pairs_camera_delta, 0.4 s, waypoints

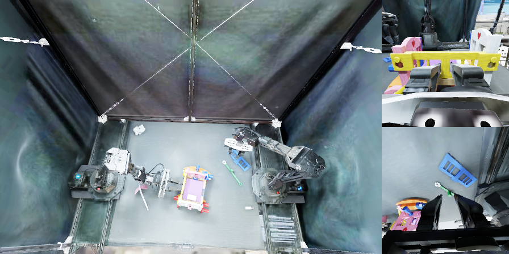R 251 167 1184, -6 61 79, 96 24 -11, 30. L -51 323 1095, 98 18 -8, -20 86 -46, 15. Camera 1215, 2 -47 -88

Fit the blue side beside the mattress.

R: position x=+49 y=+4 z=+23 rotation rx=+7.6 ry=+22.1 rz=+29.7 grip=+1 | L: position x=-1 y=-1 z=+2 rotation rx=+0.0 ry=-0.9 rz=-0.1 grip=-15
